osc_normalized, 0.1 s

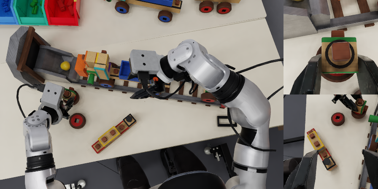R 297 56 248, -10 77 -63, 98 -2 -17, 48. L 350 263 64, 60 -34 -72, -50 -87 0, 31. Camera 138 62 822, 23 -4 -97, -17 -98 0

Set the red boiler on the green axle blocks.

[-0.032, 0.034, -0.038, -0.067, -0.034, 0.066, -0.15, 0.000, 0.000, 0.000, 0.000, 0.000, 0.000, 1.00]
